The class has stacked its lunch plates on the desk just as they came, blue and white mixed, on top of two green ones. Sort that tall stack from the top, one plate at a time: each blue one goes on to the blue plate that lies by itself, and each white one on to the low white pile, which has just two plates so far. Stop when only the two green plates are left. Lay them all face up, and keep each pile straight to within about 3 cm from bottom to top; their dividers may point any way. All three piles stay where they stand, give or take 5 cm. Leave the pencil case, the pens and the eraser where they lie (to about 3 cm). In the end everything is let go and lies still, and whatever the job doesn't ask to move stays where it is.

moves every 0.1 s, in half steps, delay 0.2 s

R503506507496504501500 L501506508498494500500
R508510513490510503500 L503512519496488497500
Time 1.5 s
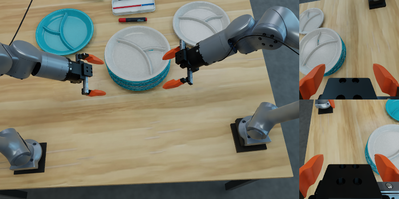C566 R506672346426567498498495400091 L462680347563575521490481598091

R518520527479522503491 L506524539494474497493
R525528538471530504492 L508534556490462497493
R533538551463536505487 L513546566488456496488
R538544560459542506491 L513552575486450496491
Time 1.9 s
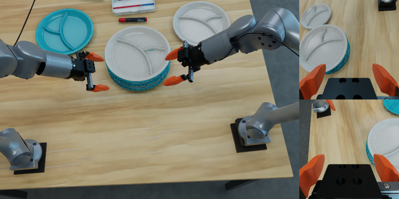C566 R509676351424565498485481403083 L463684354560574529472486595085

R539548564457546506486 L515554575487448494487
R539548562455546506491 L515554577487448494491
R539548562455544506487 L515556577484448496488
R539550562457544506491 L515554579486448496492
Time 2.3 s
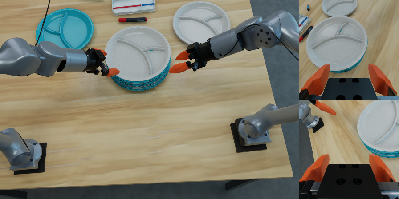C566 R516685362421561502460451423066 L466694371549575544436497577069

R540550560454546508486 L517554579487446494488
R540548558454544508490 L517554577487448494491
R540548560455544506486 L516552573488452496489
R540550560455544506491 L512554568488454496493
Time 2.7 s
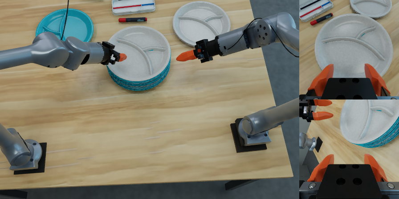C566 R524694374419558508444428459049 L469705388534578553411507545054

R533548553461538506489 L509552552490466497493
R527548548463536505493 L505550537492478499500
R515544535473526504493 L501540520496488499500
R505538523484516502500 L499536508
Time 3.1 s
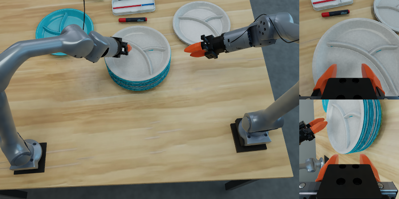C566 R530703385420558514442419500034 L471715399522581555403513520045

R499526510490508501500 L498524502
R493518503 L496516501
R496510501 L498508502
R498504498 L498504502
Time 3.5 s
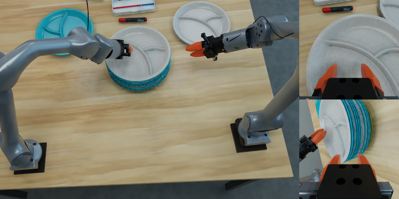C566 R530709389420558516443419511030 L472719399521581555403513519045

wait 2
L500504500
L500506500
L500508498
L500508498
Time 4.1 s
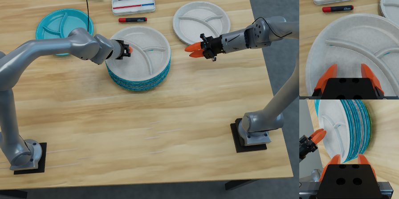C566 R530709389420558515443419511030 L471720400521581555403513518045

L500510498
L502510500
L500508500
L500508498
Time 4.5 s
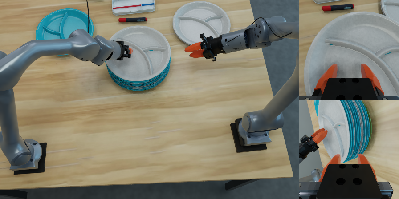C566 R530709389420558515443419511030 L471722400521581555402513518045

L500508498
L500510500
L500510500
L500500500
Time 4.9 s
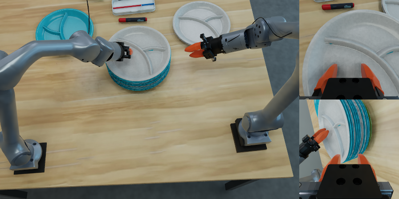C566 R530709389420558515443419511030 L472723400521581555403513518045

L500500500
hold
hold
hold
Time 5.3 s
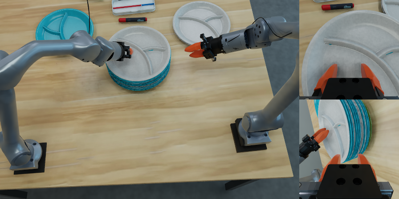C566 R530709389420558515443419511030 L472723400521581555402513518045

R500502500 L496492501
R500504500 L492484501
R500508502 L481468505
R500514502 L473458506
R500516500 L456464510
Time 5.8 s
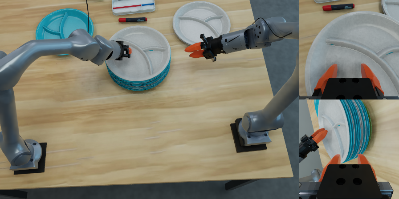C566 R530710389420558515443419510030 L470720400520581554402512519045

R498516500 L444476512
R498512500 L435488513
R500508500 L435494513
R500504500 L454504510
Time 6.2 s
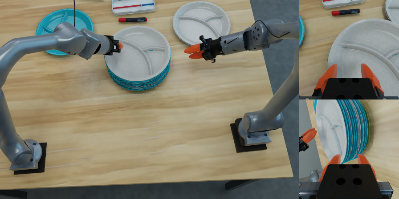C566 R530713389420558515443419511030 L459715402521581554403512519045

L475512506
L492514501
L498512500
L504514499
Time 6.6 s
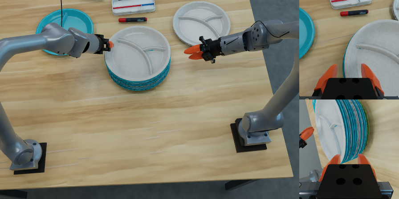C566 R530713389420558515443419511030 L453717403521581555402512518045

L506518499
L510512497
L515506496
L521502495
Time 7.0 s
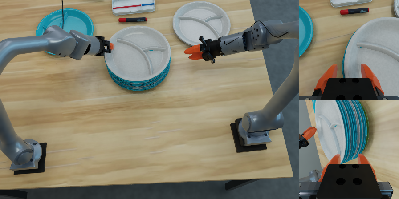C566 R530713389420558515443419511030 L454720403520581555402512518045

L523502493
L529502494
L535502493
L536506491
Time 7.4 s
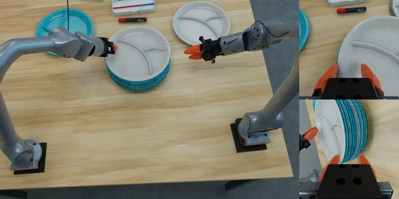C566 R530713389420558515443419511030 L459720402520581555402513518045

L536510491
L531508492
L529506492
L525504494
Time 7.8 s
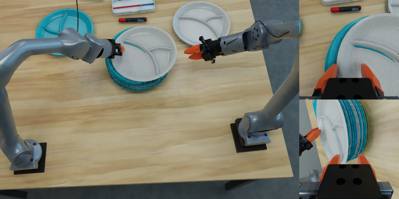C566 R530713389420558515443419511030 L465721401520581555402512518045

L523502493
L510488497
L498474500
L479464505
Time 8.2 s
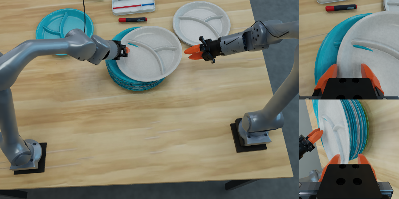C566 R530713389420558515443419511030 L469721400520581554402512518045

L462462509
L439472513
L423482515
L427490516
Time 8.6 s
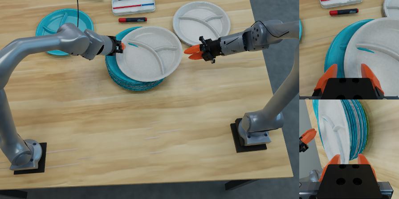C566 R530713389420558515443419511030 L462715401521581554403512519045

L439492513
L467496507
L489496505
L500498500
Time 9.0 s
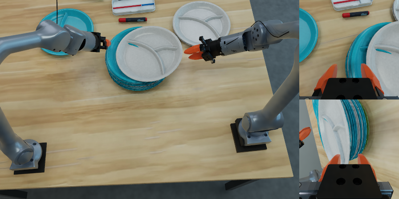C566 R530713389420558515443419511030 L450714404520581555402512518045

hold
R489508505
R477514507502500500500
R469520504502498500494
R467524501500498500494
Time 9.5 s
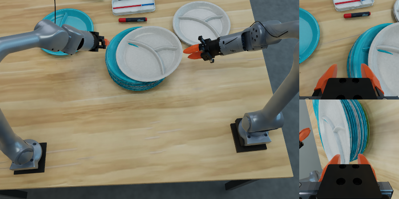C566 R528714390420558516443419510030 L450713404521581555402512518045

R474520500498498500484
R480516499498498500487
R490508501500500500481
R494506497500500500487
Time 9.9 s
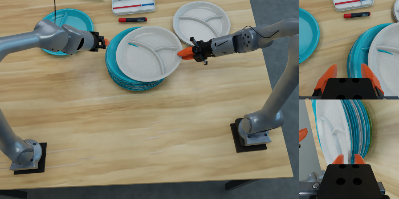C566 R522718391420558516443418510013 L450713404521581555402512518045

R498502500
hold
hold
hold
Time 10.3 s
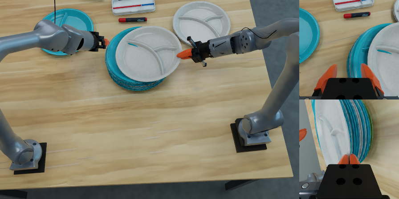C566 R522719391420558516443418510002 L450713404521581555402512518045

R502496500
R502494500
R508482501500500502498
R514472502499502504498
R530462518503504507498
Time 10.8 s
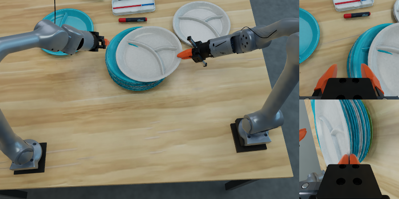C566 R522718390420558514443419511002 L450713404521581555402512518045

R544458529503506507498
R567460552501512504498
R579464568502514502498
R590472580502516500498
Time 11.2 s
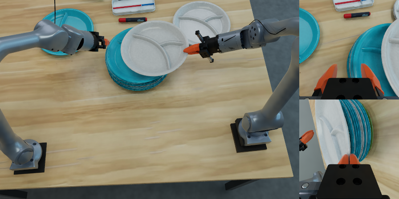C566 R531711395418555517446417512002 L450713404521581555402512518045

R593476582502516500498
R593490582500516500498
R591504580500516500498
R584528573500516500498
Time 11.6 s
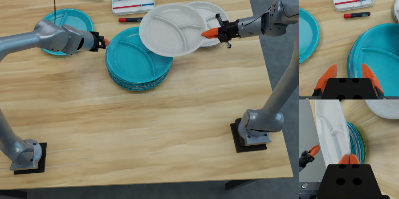C566 R549707410421555525447417517002 L450713404521581555402512518044

R581546568500514500498
R574566563500512500498
R572576561500512500498
R563578554500512500498
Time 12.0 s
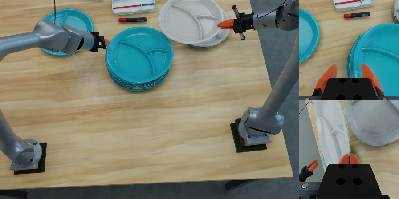C566 R566716425424556533449417522002 L450713404521581555402512518044

R559576551500510500498
R543570537498508500498
R528562528
R508546515
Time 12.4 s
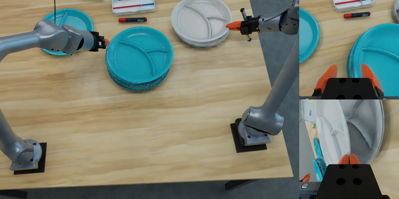C566 R577731435427556538450417526002 L450713404521581555402512518044

R496534512
R489520506
R487510506
R489502505
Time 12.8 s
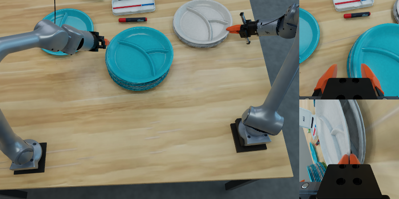C566 R577739437427556538450417526002 L450713404521581555402512518044

R492500503
R495498503
R500498502
hold
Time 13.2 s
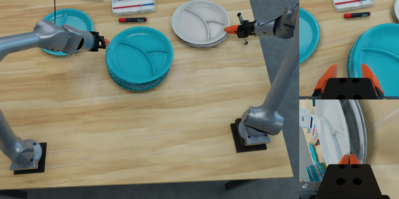C566 R576740438427556538450417527002 L450713404521581555402512518044

hold
R500498502498500498514 L497500495499500494500
R500498500497500493506 L494498489495498489500
R502494498494500485506 L487496478489494478500
R504492499491500480500 L485496467484492469500
R511484495491500478508 L475496460479488463494
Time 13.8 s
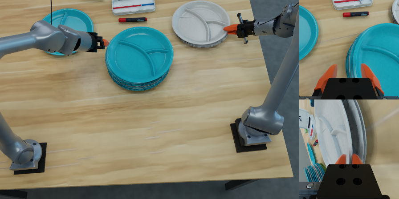C566 R576740437430562537446421529009 L449713401528581551404523516044

R520480491489500476506 L474496454476488458494
R530472486493498481507 L470494455476488456494
R537466483496498487500 L470494455476486456500
R522466475502498488506 L470496455476486456495
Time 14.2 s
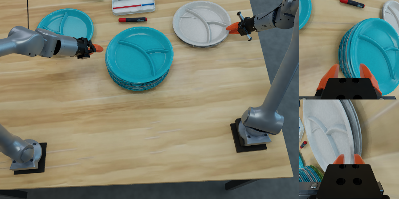C566 R580737435440574531434433534018 L446712391550577540415553503038

R498464471508494489500 L470496455476486456500
R449466462512486486505 L475502462477488462500
R413470459517482482500 L482508469481490467500
R379472454519478479505 L493514481487492478500
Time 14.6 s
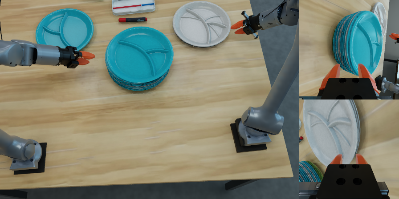C566 R580730429446578532427438528025 L441711381570564532437576485034

R365474452522476477500 L497520490492494487500
R356474449524472477505 L505518497495498493500
R358476449522472477500 L504516501
R356474449522472475505 L504508501
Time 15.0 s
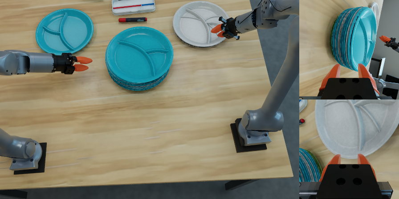C566 R555725421454581537414449507031 L441714379576557532447582478034

R354474447524470475500 L502504498
R352474446524470477506
R356474449522472477500
R362480448519472479505
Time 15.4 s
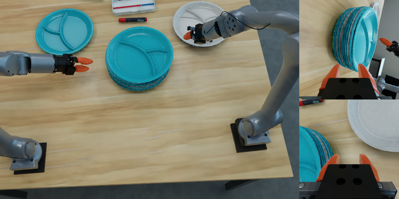C566 R527720412463582543407466484038 L441714379576557531448582478034

R368486451519474481500
R399502461514480484500
R426514469510486487500
R464524483505492493500
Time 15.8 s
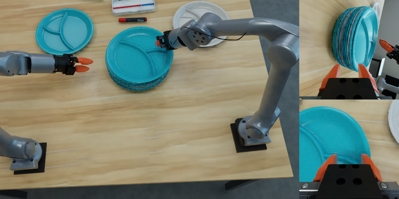C566 R502717404467581549408483465042 L441715379576557531447582478034

R485530492
R500526498
R500518498
R500508498
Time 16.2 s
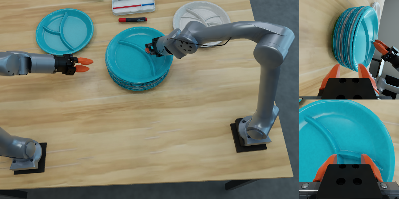C566 R497722402468581549409487462042 L441715379576557531447582477034

R500504498
hold
hold
R500504500
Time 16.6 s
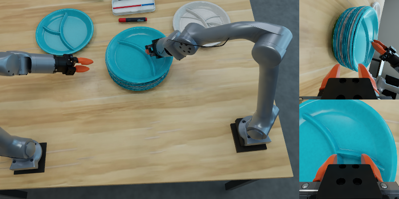C566 R497723402468581549409487462042 L441715379576557531447582477034

R500506500
R500508500
R502508500
R502508500
R502508500
R502510500
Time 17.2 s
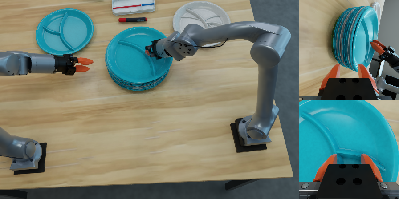C566 R497724402468581549409487462042 L441715379576557531447582477034

R502510500
R502510500
R500500500
R500500500500500500500
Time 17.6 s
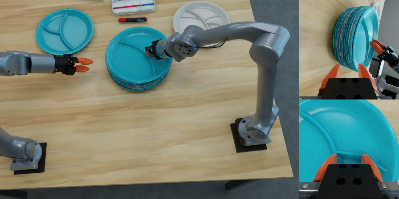C566 R497725402467580550409486462042 L441715379576557531447582477034

hold
hold
hold
hold
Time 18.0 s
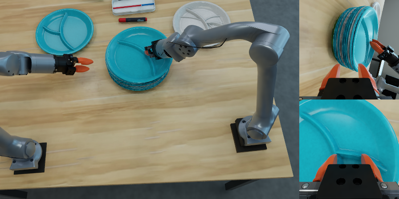C566 R497725402467580550409486462042 L441715379576557531447582477034

R506492501 L498500500
R510484501 L496498497
R517468509 L492498497
R524456514 L490498499500500502500
R540462520 L492498499
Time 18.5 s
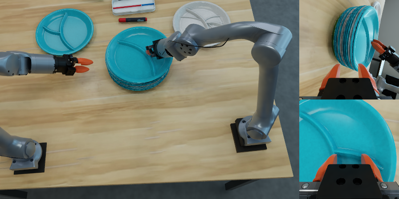C566 R499722402468581549409487461042 L441715378576557531447582477034

R551472524500502500500 L494496501
R561486527 L494498501
R561492527
R544504518500502498500
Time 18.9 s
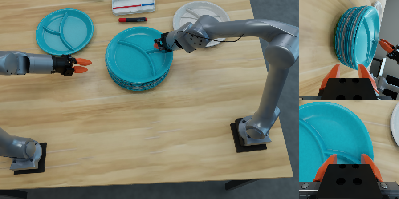C566 R508717406468581549409487461042 L439715378575558530446581477034

R524510514
R507512505
R502514500
R496514499
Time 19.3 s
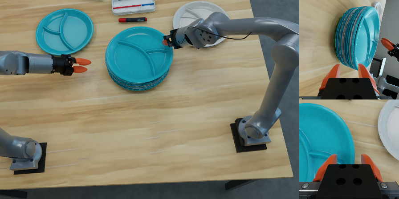C566 R514719408469581549408488462042 L439715378575558531446581477034

R494516499
R490512497
R487506494
R481502493
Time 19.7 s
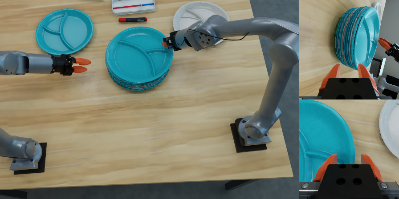C566 R513721408469581549408488462042 L439715378575558531446581477034

R477500493
R473500490
R469500489
R467504487
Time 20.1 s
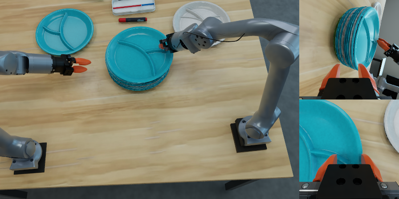C566 R509722406469581549408488462042 L439714378575558531446581477034

R467506487
R469508487
R471508490
R473506490
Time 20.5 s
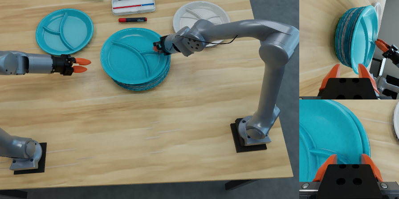C566 R503723404469581549408488462043 L439714378575558531446581477034

R475502490
R479500491
R481498493
R492486499
